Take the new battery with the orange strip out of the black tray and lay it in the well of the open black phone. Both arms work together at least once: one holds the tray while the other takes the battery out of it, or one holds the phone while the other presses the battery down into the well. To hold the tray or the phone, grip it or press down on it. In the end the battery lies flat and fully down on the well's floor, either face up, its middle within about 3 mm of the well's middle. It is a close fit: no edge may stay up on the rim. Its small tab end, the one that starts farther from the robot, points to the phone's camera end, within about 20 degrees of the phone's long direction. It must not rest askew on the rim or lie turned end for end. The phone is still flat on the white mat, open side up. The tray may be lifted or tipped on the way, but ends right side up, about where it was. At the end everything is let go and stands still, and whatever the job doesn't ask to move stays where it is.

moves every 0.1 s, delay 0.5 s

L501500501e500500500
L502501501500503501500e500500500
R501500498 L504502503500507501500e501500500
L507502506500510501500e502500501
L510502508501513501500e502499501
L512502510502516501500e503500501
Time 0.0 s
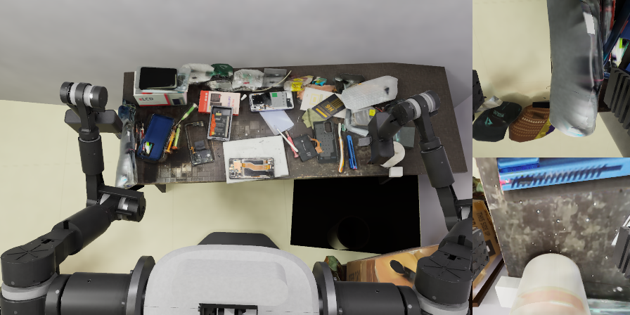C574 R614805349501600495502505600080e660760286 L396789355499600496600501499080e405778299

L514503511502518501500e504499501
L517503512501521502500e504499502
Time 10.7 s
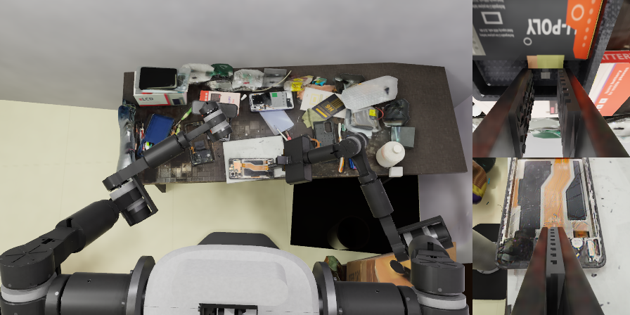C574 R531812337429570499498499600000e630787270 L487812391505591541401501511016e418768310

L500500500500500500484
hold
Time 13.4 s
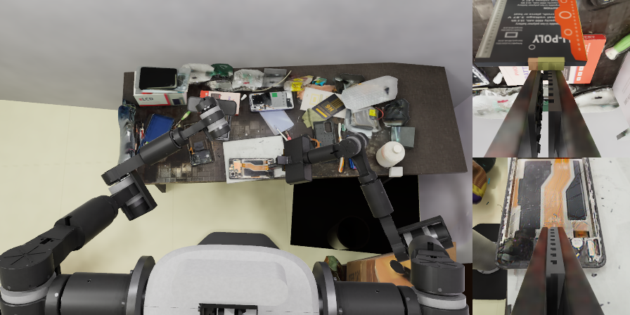C574 R531812337429570499498499600000e630787270 L486793385504592540401500510004e419764313

hold
hold
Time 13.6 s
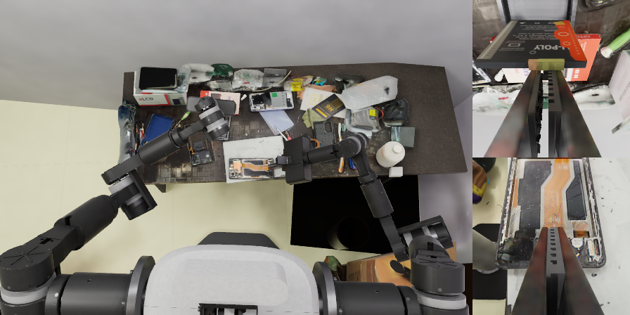C574 R531812337429570499498499600000e630787270 L485791384504592540401500510004e419764313

hold
hold
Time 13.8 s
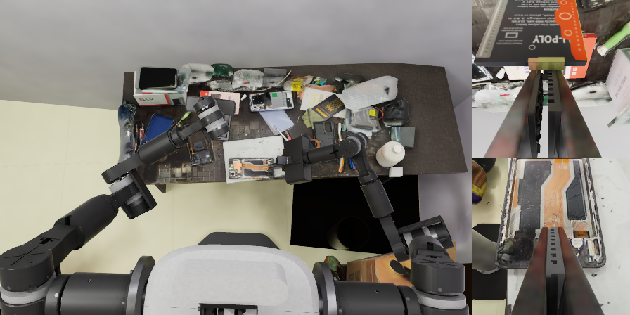C574 R531812337429570499498499600000e630787270 L485788383504592540401500510004e419763314

hold
hold
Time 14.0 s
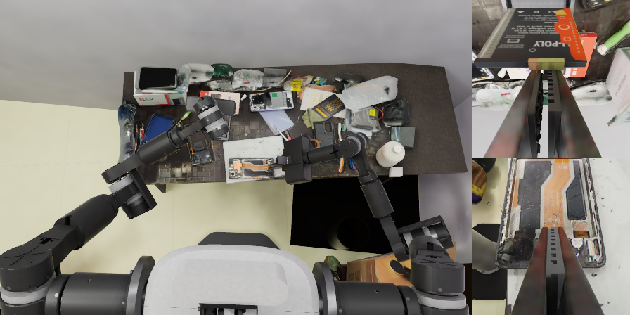C574 R531812337429570499498499600000e630787270 L485788383504592540401500510004e419763314

hold
hold
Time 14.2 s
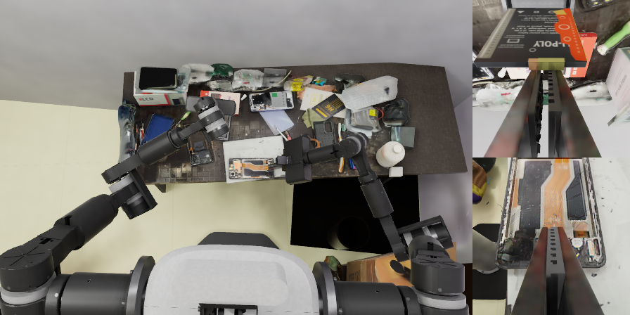C574 R531812337429570499498499600000e630787270 L485788383504592540401500510004e419763314

hold
hold
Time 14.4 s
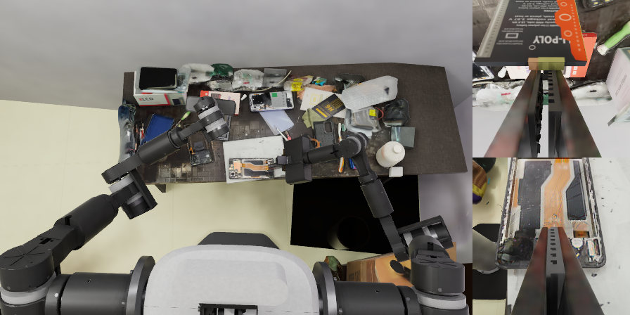C574 R531812337429570499498499600000e630787270 L485788383504592540401500510004e419763314

hold
hold
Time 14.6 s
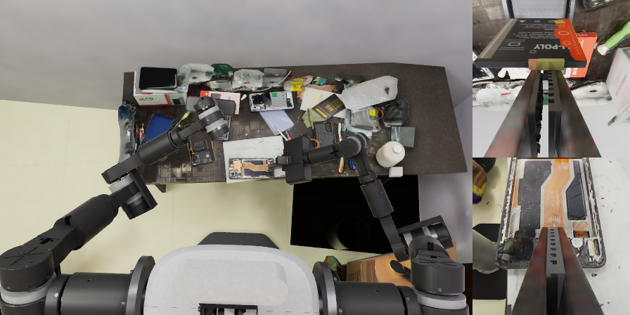C574 R531812337429570499498499600000e630787270 L485788383504592540401500510004e419763314

hold
hold
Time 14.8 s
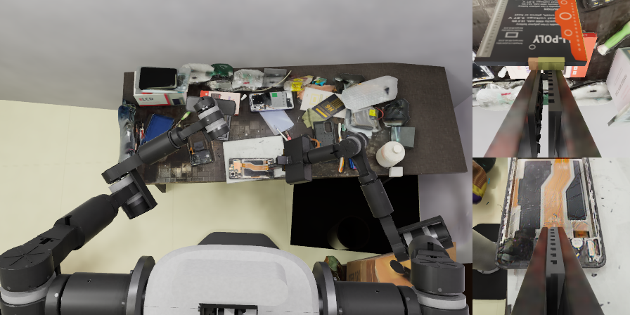C574 R531812337429570499498499600000e630787270 L485788383504592540401500510004e419763314

hold
hold
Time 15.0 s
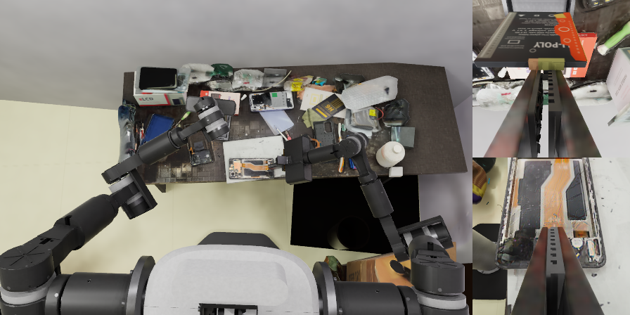C574 R531812337429570499498499600000e630787270 L485788383504592540401500510004e419763314

hold
hold
